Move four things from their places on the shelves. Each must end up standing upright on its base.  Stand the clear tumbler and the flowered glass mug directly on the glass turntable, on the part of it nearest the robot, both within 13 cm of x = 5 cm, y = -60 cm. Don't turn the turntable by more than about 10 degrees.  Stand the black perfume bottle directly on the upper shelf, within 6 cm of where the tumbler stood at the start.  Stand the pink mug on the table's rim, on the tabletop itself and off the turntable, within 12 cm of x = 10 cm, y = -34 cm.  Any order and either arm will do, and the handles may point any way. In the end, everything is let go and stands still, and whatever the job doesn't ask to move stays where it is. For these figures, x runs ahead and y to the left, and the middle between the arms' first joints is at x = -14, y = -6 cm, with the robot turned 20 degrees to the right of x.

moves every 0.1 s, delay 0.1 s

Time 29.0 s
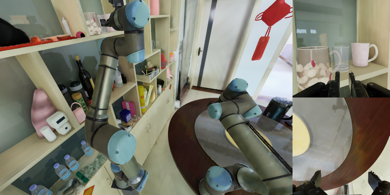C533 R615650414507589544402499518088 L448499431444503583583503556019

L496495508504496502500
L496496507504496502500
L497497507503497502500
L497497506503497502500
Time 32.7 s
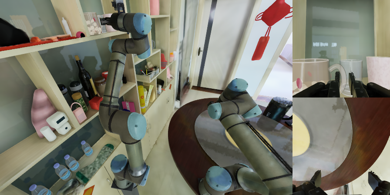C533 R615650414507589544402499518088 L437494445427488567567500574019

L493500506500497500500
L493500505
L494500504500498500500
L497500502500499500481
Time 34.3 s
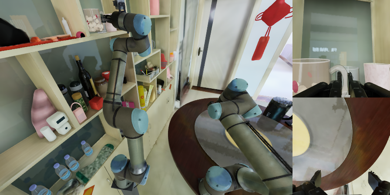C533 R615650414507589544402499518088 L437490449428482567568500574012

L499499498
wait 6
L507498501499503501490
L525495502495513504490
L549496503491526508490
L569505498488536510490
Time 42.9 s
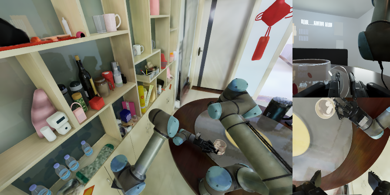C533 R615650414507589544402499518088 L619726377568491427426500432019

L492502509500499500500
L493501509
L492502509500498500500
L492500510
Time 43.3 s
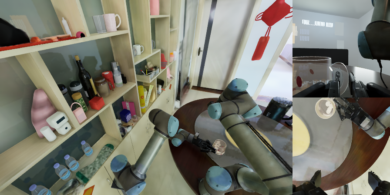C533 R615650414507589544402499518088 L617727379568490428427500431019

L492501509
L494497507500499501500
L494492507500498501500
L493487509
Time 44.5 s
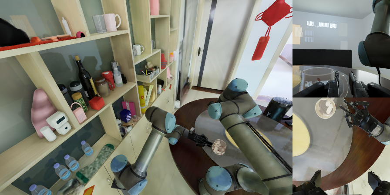C533 R615650414507589544402499518088 L610717388572491431431500428028

L496492505500499500540
L498498503500500500540
L500499500500500500527
L500499500500500500515
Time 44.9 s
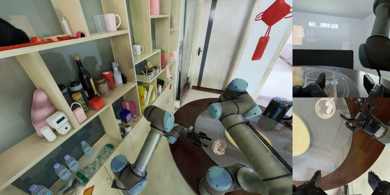C533 R615650414507589544402499518088 L608715389572490432431500427086

hold
hold
hold
hold
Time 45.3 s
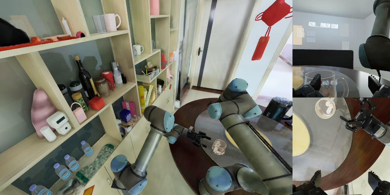C533 R615650414507589544402499518088 L608715389573490432432500427088

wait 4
L501496505501500501500
L504484517505498502500
L506466537510495504500
L507445557515490506500
L503422575518485509500
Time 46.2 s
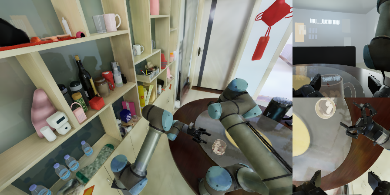C533 R615650414507589544402499518088 L610705400577500436436504423088

L496399589521480510500
L483378598522474510500
L485415564515482506500
L473402563514478505500
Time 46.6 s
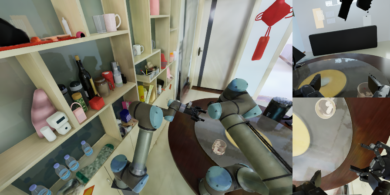C533 R615650414507589544402499518088 L607666431590523462458520412088

L458379566516472505500
L461389558514475503500
L449383546513473501500
L431365537513468498500
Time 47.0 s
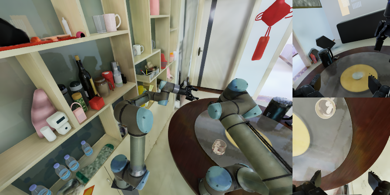C533 R615650414507589544402499518088 L595633449595531492482532407088

L437377532512471499500
L431381514511472496500
L421374500511470493500
L428386497511474493500
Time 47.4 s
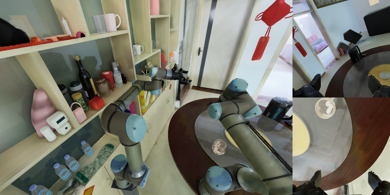C533 R615650414507589544402499518088 L567581459590524536522547415088

L432400482510477492500
L430406472509478490500
L438416473508480491500
L449435472506484492500
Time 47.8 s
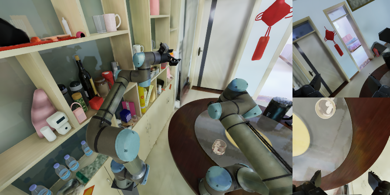C533 R615650414507589544402499518088 L544550452579510560547552429088

L459449473505487493500
L458448471506488493500
L482478487503495497500
L496494498
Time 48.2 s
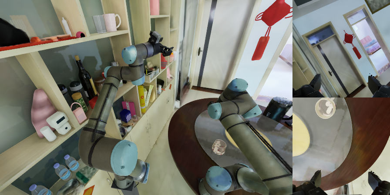C533 R615650414507589544402499518088 L530532443570500572562552441088

hold
hold
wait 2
L496498505500498499500
L484492513500493498500
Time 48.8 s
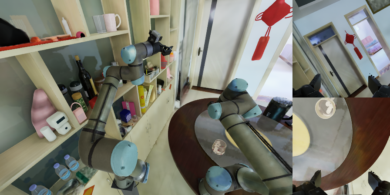C533 R615650414507589544402499518088 L529531443569499572562552441088

L466481525500486495500
L447471534500478493500
L429463539500472490500
L413458537501467487500
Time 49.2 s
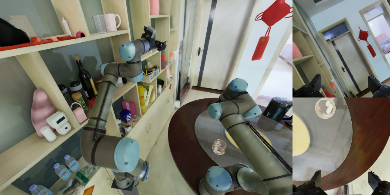C533 R615650414507589544402499518088 L513522453550494587578546458088

L400454530502464484500
L392453519504462483500
L389453506506462482500
L392457493507464482500
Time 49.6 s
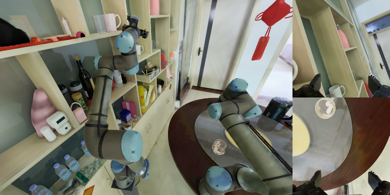C533 R615650414507589544402499518088 L475504462503485599596528502088

L400462482508466483500
L412468474508470485500
L428475472508474487500
L446483475507481490500
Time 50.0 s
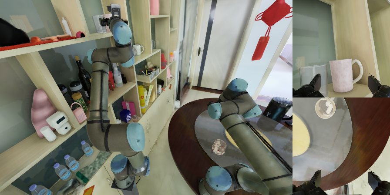C533 R615650414507589544402499518088 L445493456465479591592509537088

L468490484505488494500
L486496493502495498500
L497498498
hold
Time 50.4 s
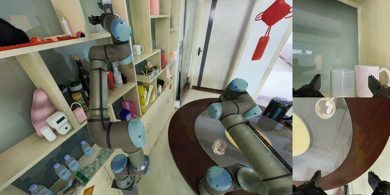C533 R615650414507589544402499518088 L433490451451478584586500550088

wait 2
L497500505
L494500510
L492500514
L493500513
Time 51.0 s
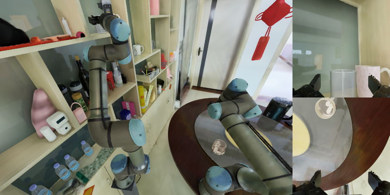C533 R615650414507589544402499518088 L432490453451478584586500550088

L493500513
L492500514
L492500515
L493500513
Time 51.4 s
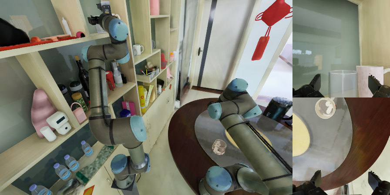C533 R615650414507589544402499518088 L430489457451478584586500550088

L493500513
L492500513
L492500514
L493500512
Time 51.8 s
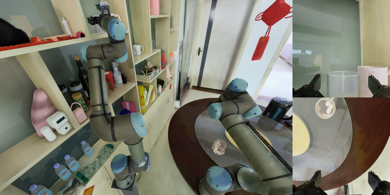C533 R615650414507589544402499518088 L427489462451478584586500550088

L496501508
L496500507
L496500508
L494500510
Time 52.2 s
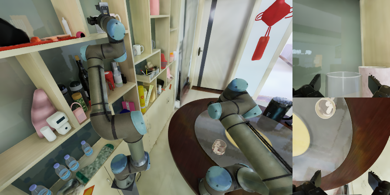C533 R615650414507589544402499518088 L425489465451478584586500550088

L495500508
L496500508
L496500507
L496500506
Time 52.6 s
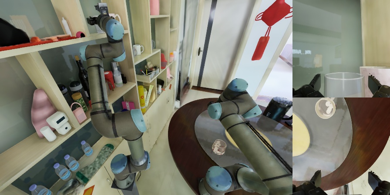C533 R615650414507589544402499518088 L424490468451478584586500550088

L497500504500500499460
L499500502500500500460
L500500501500500500460
L500501501500500500460
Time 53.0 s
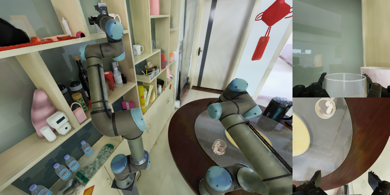C533 R615650414507589544402499518088 L423489469451478584587500550068

L500501501500500500460
L500501501500500500460
L501498499501500500490
L502495498502500501490
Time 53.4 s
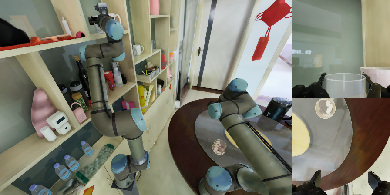C533 R615650414507589544402499518088 L423489469451477584586500550068

L503493496503500501490
L503492496503500502490
L502492496503500502490
L502492496503500502490
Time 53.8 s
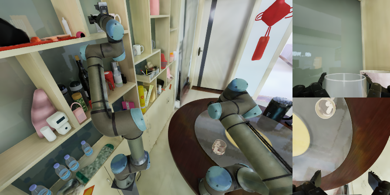C533 R615650414507589544402499518088 L424487468452474583586500550068

L502495498
L501497499
hold
hold
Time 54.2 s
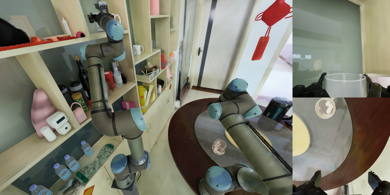C533 R615650414507589544402499518088 L424485467452472583587500550068

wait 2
L504500501500502501490
L515498503501507502490
L531495505502514503490
L546492503504520505490
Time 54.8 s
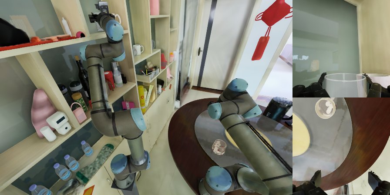C533 R615650414507589544402499518088 L429485468459470586590501543068

L557493501504524506490
L563495496504526507490
L565497492503526507490
L559500488502524507490
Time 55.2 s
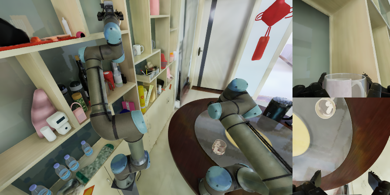C533 R615650414507589544402499518088 L450483468490464593599508513068

L549502488501519506490
L531502490501512504490
L515501494501505501490
L504500497
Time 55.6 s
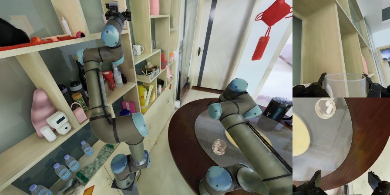C533 R615650414507589544402499518088 L463484465509463593599513496068

L501499498
L500499498
L500499498
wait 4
L510511508497504502490
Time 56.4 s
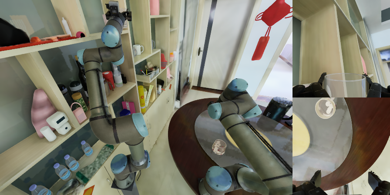C533 R615650414507589544402499518088 L464483464509463592599513496068

L539542530490512508490
L582585550483525516490
L568570539486520513490
L591592533485527515490
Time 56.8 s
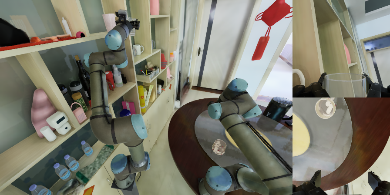C533 R615650414507589544402499518088 L485505476534480592593524471068

L619616517484536518490
L607605513486532515490
L606602487488533514490
L605603467490535513490
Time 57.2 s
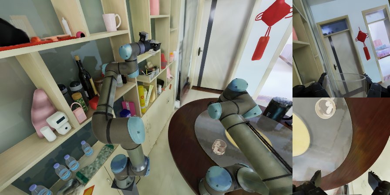C533 R615650414507589544402499518088 L518537479565501576572531438068

L594591468491532511490
L567567466494524507490
L542543475496515504490
L535537478497513503490
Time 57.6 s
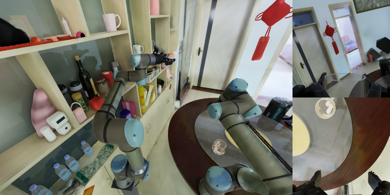C533 R615650414507589544402499518088 L550568465587517545539531413068

L508510495499503501490
hold
hold
hold
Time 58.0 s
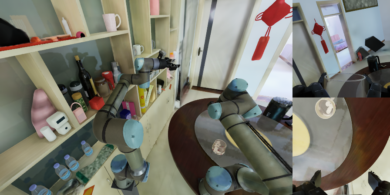C533 R615650414507589544402499518088 L552571464588519543536530412068

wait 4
L505507502500502500490
L520527506498508502490
L541556510496516504490
L562587511493524506490
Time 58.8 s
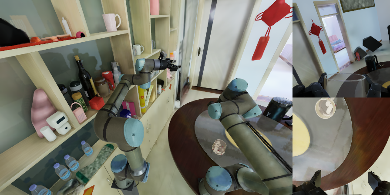C533 R615650414507589544402499518088 L558579466591521535528530409068

L577611505492531505490
L587630493491536503490
L557589491494524501490
L557595480492524498490
